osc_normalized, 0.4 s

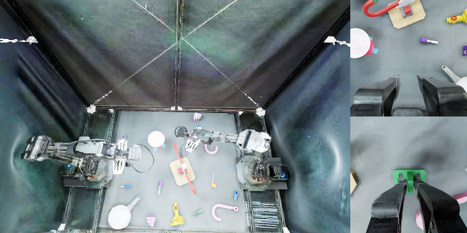R 163 -112 23, 1 1 -100, 87 -50 0, 7. L -4 211 300, 0 -39 -92, -100 0 0, 23. Camera -219 16 1240, 44 -1 -90, 1 -100 1

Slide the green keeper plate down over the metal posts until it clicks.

[0.067, -0.030, 0.304, 0.093, -0.088, 0.051, 1.00, 0.000, 0.000, 0.000, 0.000, 0.000, 0.000, 0.25]
